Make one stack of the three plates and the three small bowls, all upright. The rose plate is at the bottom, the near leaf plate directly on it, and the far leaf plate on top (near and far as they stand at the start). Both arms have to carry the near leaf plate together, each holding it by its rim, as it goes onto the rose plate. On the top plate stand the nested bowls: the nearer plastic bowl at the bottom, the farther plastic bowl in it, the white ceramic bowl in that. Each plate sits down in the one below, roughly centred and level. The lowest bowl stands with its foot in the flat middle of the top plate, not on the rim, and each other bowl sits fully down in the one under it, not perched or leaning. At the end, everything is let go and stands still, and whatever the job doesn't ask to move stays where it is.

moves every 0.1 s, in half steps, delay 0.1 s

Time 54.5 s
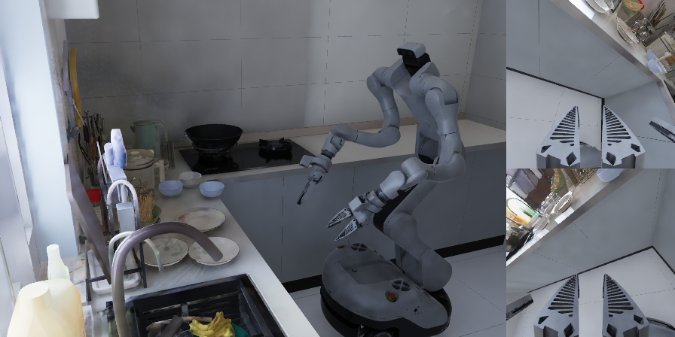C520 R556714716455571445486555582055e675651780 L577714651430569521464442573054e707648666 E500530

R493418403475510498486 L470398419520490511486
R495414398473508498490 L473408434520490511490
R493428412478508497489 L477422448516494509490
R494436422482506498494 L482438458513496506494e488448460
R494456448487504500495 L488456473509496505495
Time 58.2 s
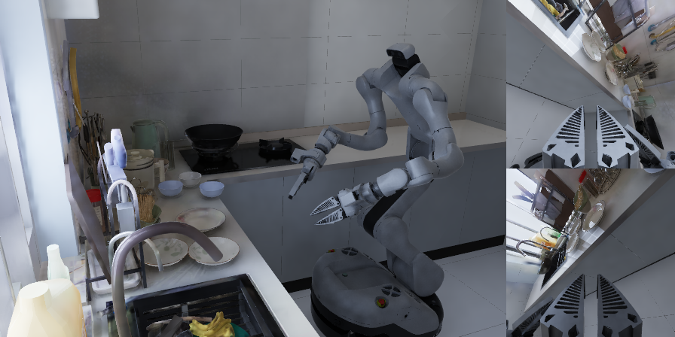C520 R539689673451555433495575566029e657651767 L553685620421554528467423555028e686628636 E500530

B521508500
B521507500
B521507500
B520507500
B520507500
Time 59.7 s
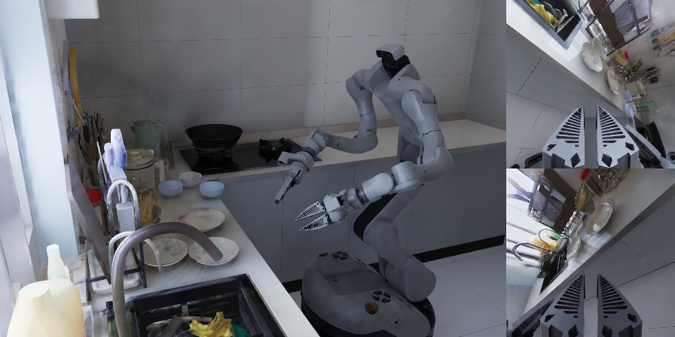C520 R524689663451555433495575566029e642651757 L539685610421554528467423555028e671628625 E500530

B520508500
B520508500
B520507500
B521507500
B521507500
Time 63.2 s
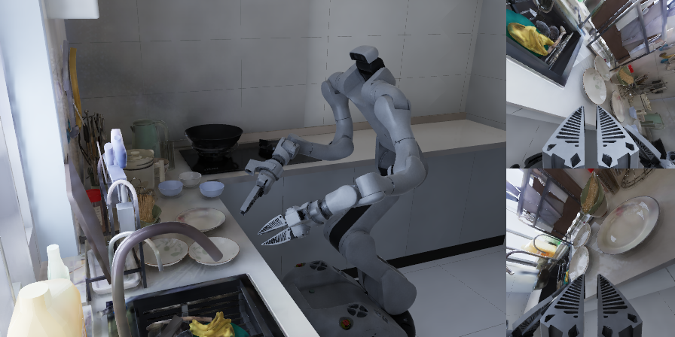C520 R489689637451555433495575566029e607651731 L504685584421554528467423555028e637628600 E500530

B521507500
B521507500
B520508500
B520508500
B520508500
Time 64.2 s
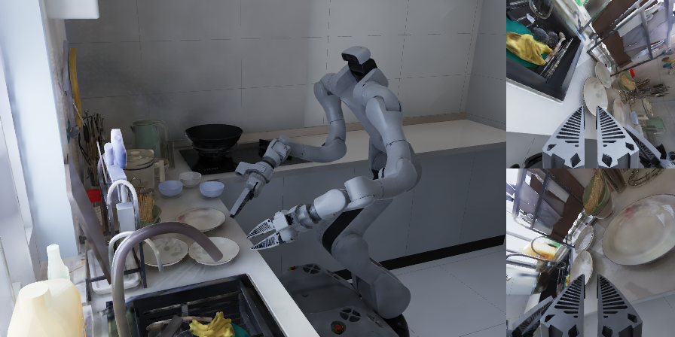C520 R479689630451555433495575566029e597651724 L494685577421554528467423555028e627628592 E500530

B521508500
B521508500
B521508500
B521508500
B521507500
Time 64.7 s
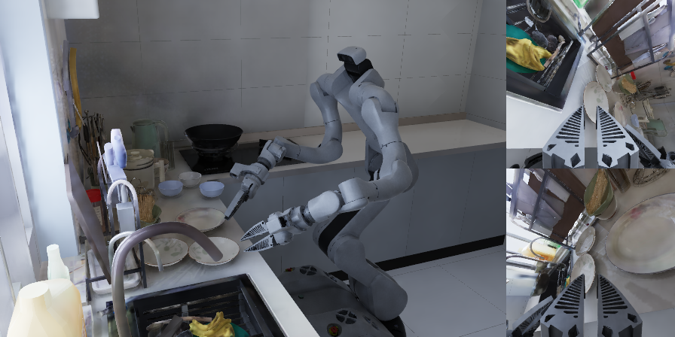C520 R474689626451555433495575566029e593651721 L489685573421554528467423555028e622628589 E500530

B516506500
B511504500
B506503500
hold
hold
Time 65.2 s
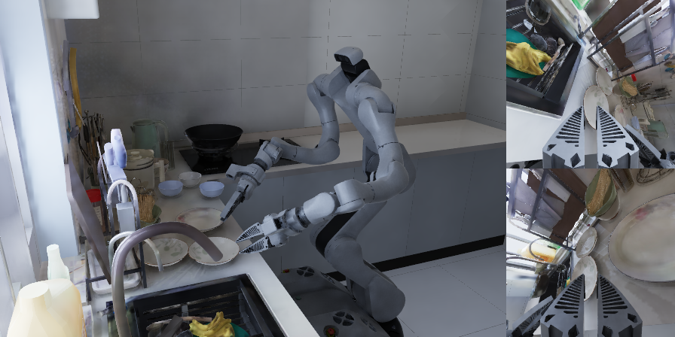C520 R471689624451555433495575566029e589651718 L486685571421554528467423555028e618628586 E500530

hold
R495508496 L494510500
R492518493 L489520503
R482534486e469518524 L478536503
R474548483502500501500e457522528 L469548505e482482490
R468552483 L465546503498498499500e477480486
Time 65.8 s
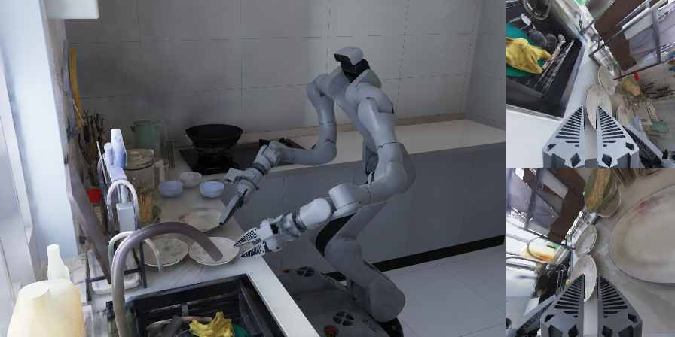C520 R469694621452555432495575565029e586653720 L483691573421555529467423555028e616628586 E500530

R471542478 L468536490
R473532474 L464526501
R471524472e452506512 L462522507
R476516476e452510518 L466516508
R473518493 L471512505
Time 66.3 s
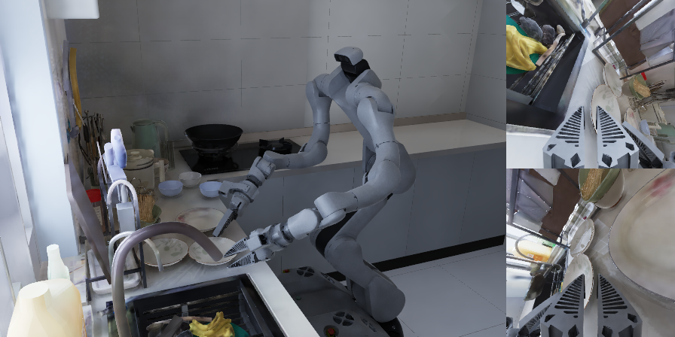C520 R464703614452555432494575565029e577654722 L475701575422555528466424555028e610627585 E500530

R484508497 L483504501e487490496
R496498494 L494498500e496488494
R499496497 L499496491
L501500496
hold
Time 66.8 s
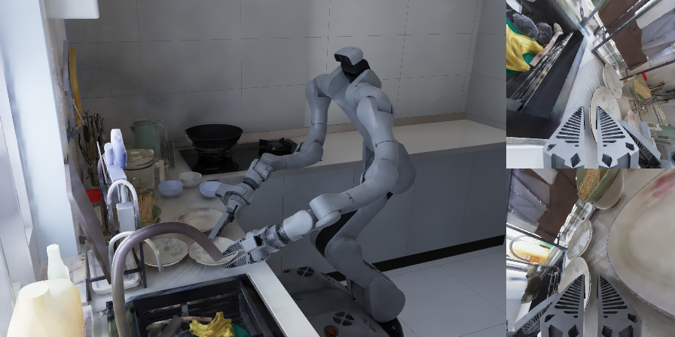C520 R461705614451556433495575566029e573654722 L472702575421555528466424555028e607626585 E500530

R501498498
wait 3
R501498498500500500472 L500500500500500500472
R501498498502500501472 L500500500500500500472
R500500500502500501492 L500500500500500500492
hold
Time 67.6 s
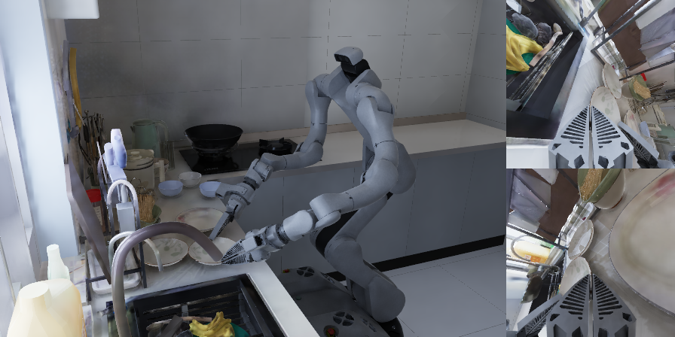C520 R461704613451556433494575566003e573654722 L472701575421555528467423555003e607626585 E500530

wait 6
R499488502 L500490500
R499476504 L500478500
R498448508 L498446506
R496426513e484508518 L496426511
R486438542e479516537 L487438540
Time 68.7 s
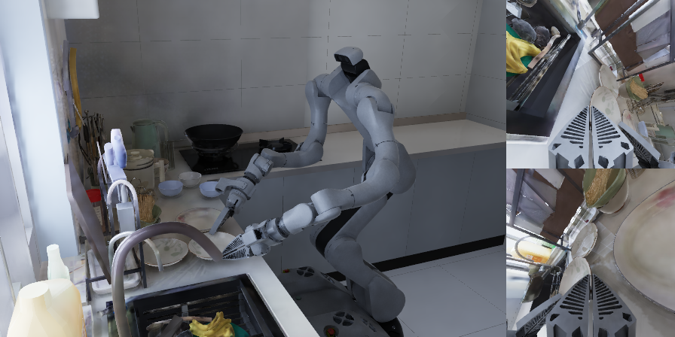C520 R461698614452557433494574567003e572654723 L472695576421555528466424555003e609626585 E500530

R473456569 L480458567e517514507
R467482601 L475486601e515528518
R468498618 L472500617
R467508628 L467508626
R464506629 L465504627
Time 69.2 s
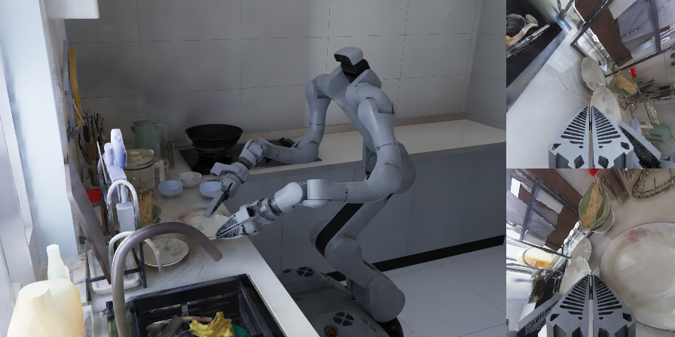C520 R455690635452556433494574567003e568659734 L466688598421555527466424556003e612633590 E500530

R465504627 L465500627
R465504627 L465500625
R470504612e487504546 L468498610
R475502595e488502536 L472496592
R487500561 L479496558e482528536
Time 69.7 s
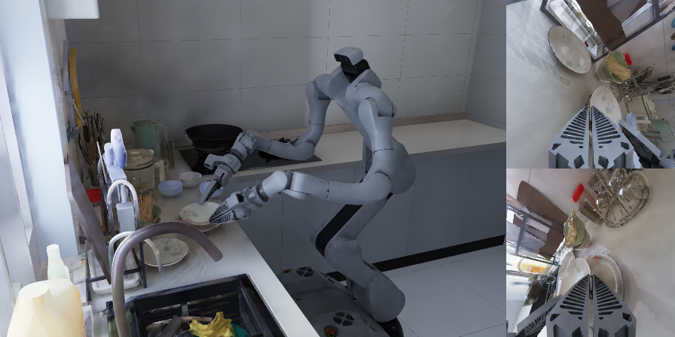C520 R446692666451556433494574567003e565662748 L457690628422556528466424556003e607645600 E500530

R490500537 L484494535e488520525
R496498518 L493494515
R500498506 L497492503
L496492499
L496494499
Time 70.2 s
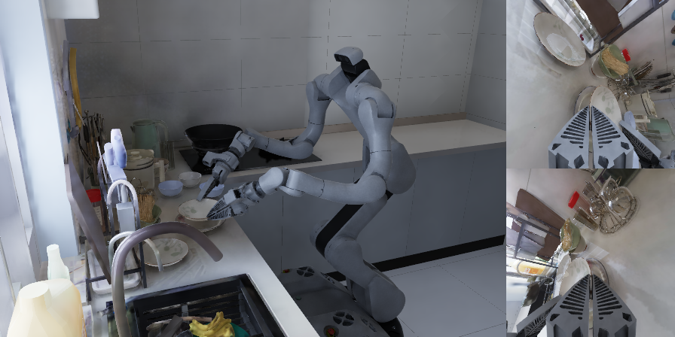C520 R444692673451556433494574567003e563662752 L455690635422555528466424556003e605648604 E500530

L496494499
L496494499
L497494497
L497494497
R499510502 L496506499
R499522504497500501498 L494516500501500504497
R499534504 L496528501
R501540503 L498534499
R501536503 L499528497
R502530501 L499524497
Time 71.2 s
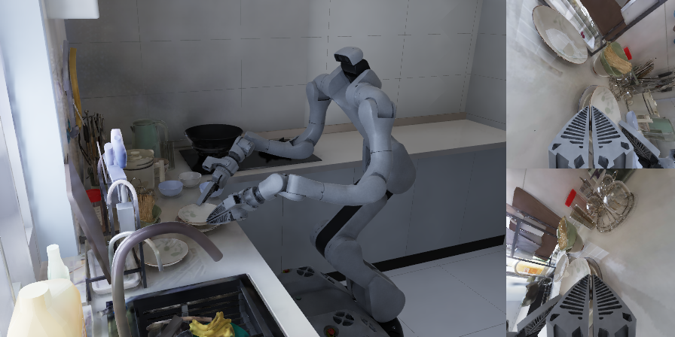C520 R443698673451555433493575566003e565662754 L455695636421554528468424556003e606649605 E500530

R502518501500500500514 L499512497500498500514
R502508501499500502507 L501502498500498500507
R500502500499500502505
R502504501
R502504501
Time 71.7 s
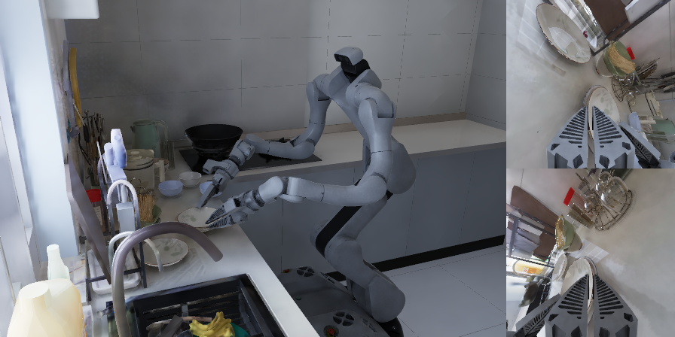C520 R443701673450555432492575566010e566662755 L454698635420554527467424556010e606649605 E500530

R503504499
R503500505 L503496497
R502498513 L507494492
R500494519 L510492489
R500490521 L513492492
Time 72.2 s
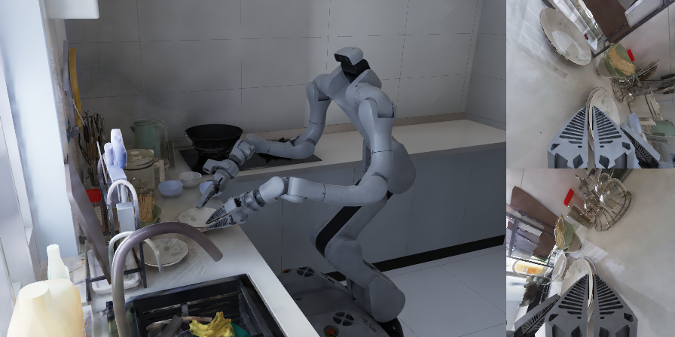C520 R443701675450555433493575566010e566662755 L455697633420554526467424555009e607649605 E500530

R500484521498500499505 L514486490500502500505
R500478519498498499505 L514482488
R501486511 L510490495
R501492503 L505498504
R499490497 L504500508
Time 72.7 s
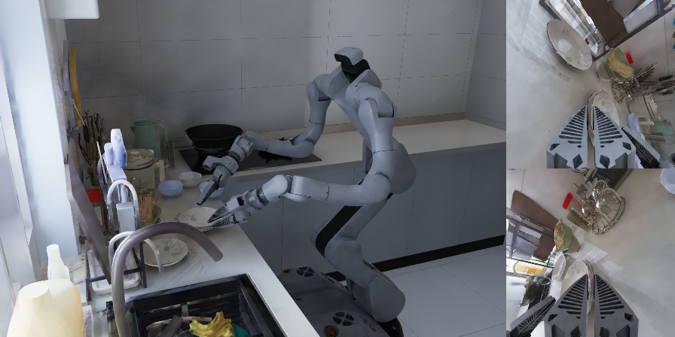C520 R443699680451555433493574566013e565662758 L457694629420554526467424556013e609648603 E500530

R499490497 L504500508
R499492497 L504500508
R499492497 L502498507
R499492497 L501498504
R501494498
hold
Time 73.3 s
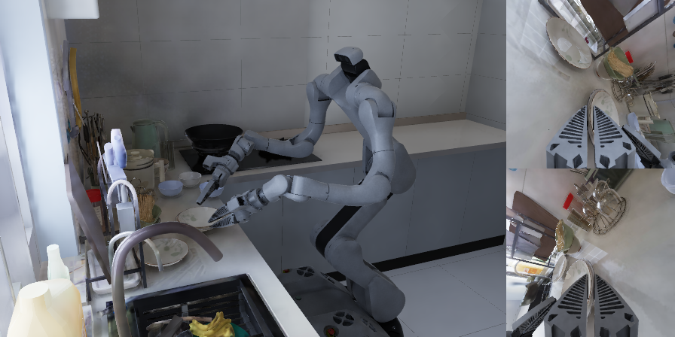C520 R443698679451555432493575566013e565662758 L457694630420554527467424556013e609648603 E500530

hold
hold
R504488506 L503492499
R508478509 L507484498
R519472527507498504500 L511470485
R530466543512494508500 L516462476
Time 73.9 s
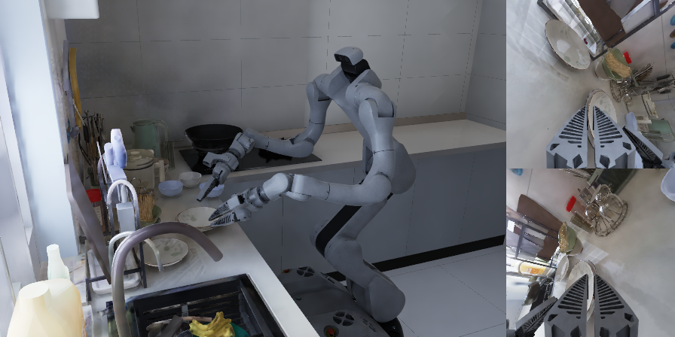C520 R444694681451554432492575566013e565662760 L458691630420554527467423555013e609647603 E500530

R538482558526486523506 L505474453501492498500
R539500567538478533506 L492490434503484497500
R545510576543476537508 L476500410505478497507
R543514581545476538507 L468506397505476497507
R546514580545474538509 L466508390504474495508
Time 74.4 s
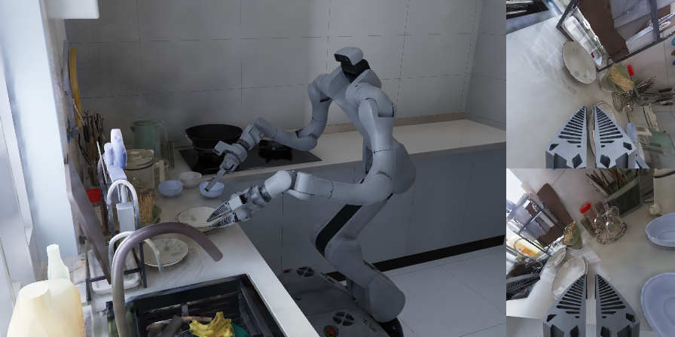C520 R452689697446558440464549579021e573659778 L457687614419555520460423550017e609645600 E500530

R546514580544474539507 L463508387504474495506
R549516577543474537508 L464508392503474497507
R551518571543474535506 L466510392503476499505
R549520569535480528505 L471512413503482499500
R552524565527484521500 L477514427503488499500
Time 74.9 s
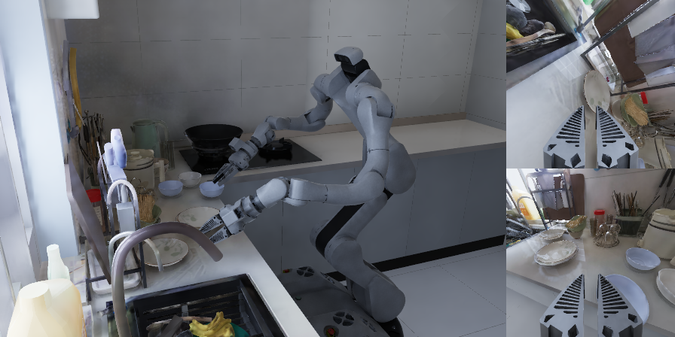C520 R460690717437559450438500578031e587645805 L449691588418558506448423538026e602642598 E500530

R543524550517488514500 L484510451500494500500
R534522530508492507500 L490508465
R515514518 L497506484
R506508506 L500502494
hold
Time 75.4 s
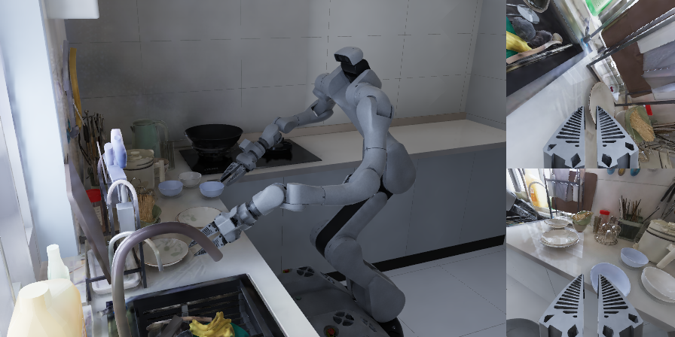C520 R467694726435558451433486573033e598635813 L447693579418558503447423535027e598639596 E500530

hold
hold
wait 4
L492508499
L483516501500498500500
L469524498
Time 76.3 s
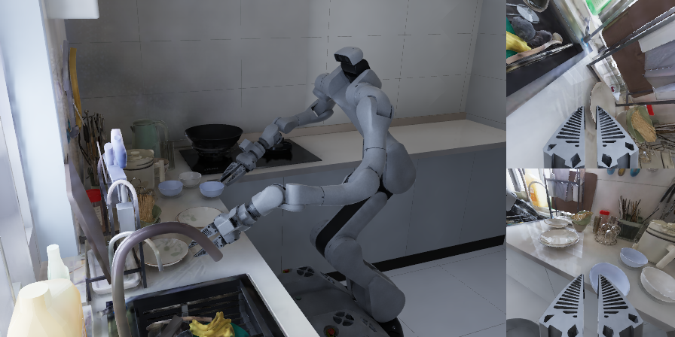C520 R467694727434558451433485573033e598635813 L446694579419558502447424536027e596639596 E500530

L457530497500496500500
L456526494
L455520496
L464516495
L472510495
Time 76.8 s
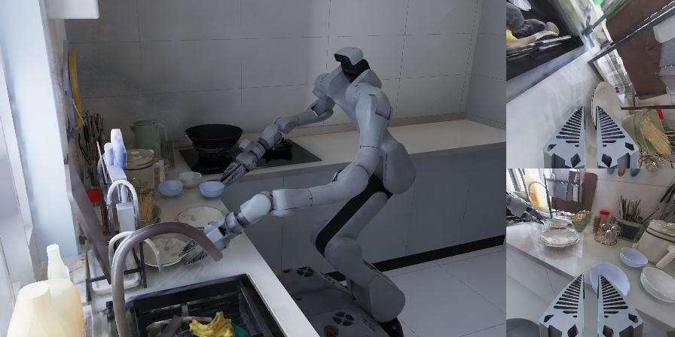C520 R467694727434558451433485573033e598635813 L437702580419559502446424536027e587637597 E500530

L485504495
L493498496
L497498495
L497500495
L497500495
L497498495
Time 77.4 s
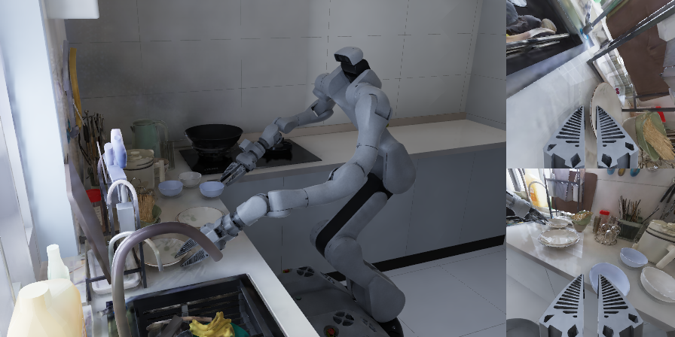C520 R467694727434558451433485573033e598635813 L434703579419558501446424536027e584635597 E500530

hold
hold
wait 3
L500500500500500500473
L500500500500500500473
L500500500500500500492
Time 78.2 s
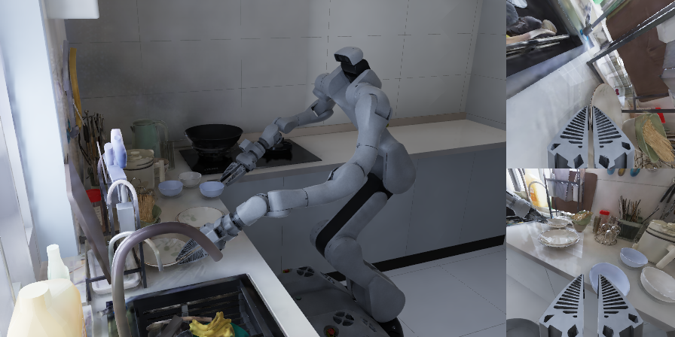C520 R467694727434558451433485573033e598635813 L433703579418558501446423535006e584635597 E500530

L504506499
L504506499
L504506499
L504506499
L504506499
L506494502
L509482505
L517452514501504498497
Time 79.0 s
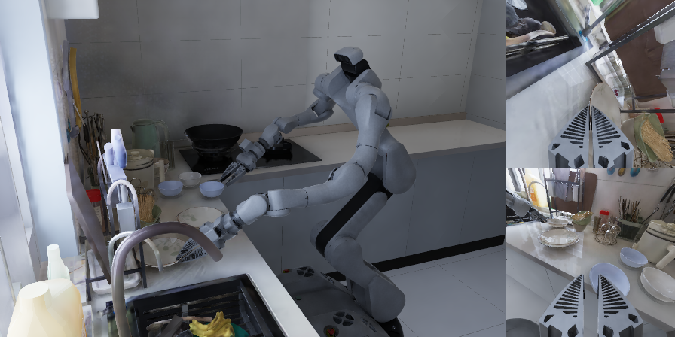C520 R467694727434558451433485573033e598635813 L434702579419558500446424535003e585636597 E500530

L519424525500506500497
L536420545499512502497
L554432566501516503497
L566466589499518502497
L571492607500520500497
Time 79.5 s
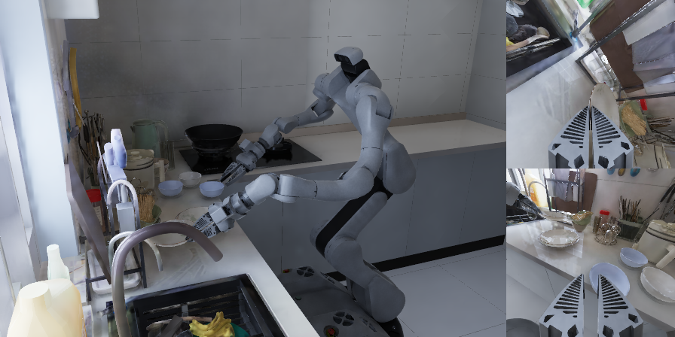C520 R467694727434558451433485573033e598635813 L443686588419558507448424539003e594640597 E500530

L561506625500520500497
L544506632500518500497
L529506638502518501497
L520502633502518501497
L512500613502516501497
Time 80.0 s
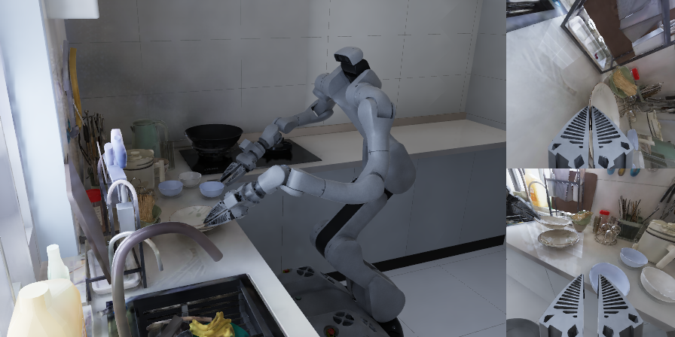C520 R467694727434558451433485572033e598635813 L455687620422559519455425548003e604647603 E500530

L507498595501512503497
L504496564501508503497
L503496543e502494492
L500496519e502490486
L499492502
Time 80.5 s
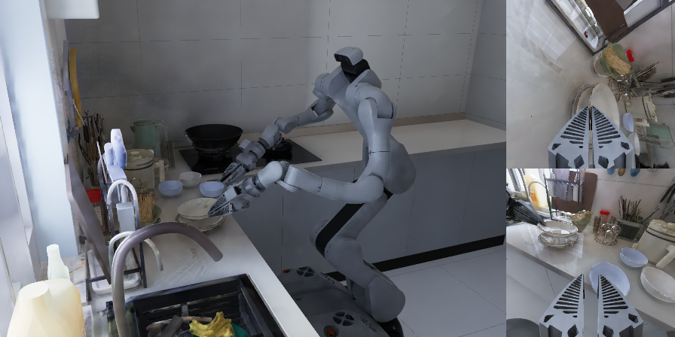C520 R467694727434558451433485573033e598635813 L456689638424559526459424551003e604650607 E500530

L497492501
L499492504
L499492504
L498492506
L499494504
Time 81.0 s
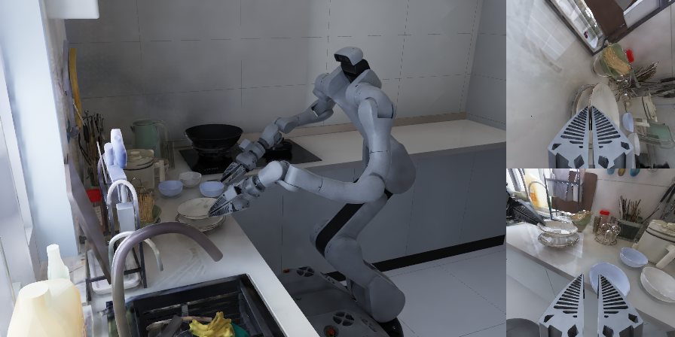C520 R467694727434558451433485573033e598635813 L456688638423559526459424551003e604649606 E500530

L499496502
hold
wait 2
L501510498499500504497
L501520496498500508497
L506534496498500506497
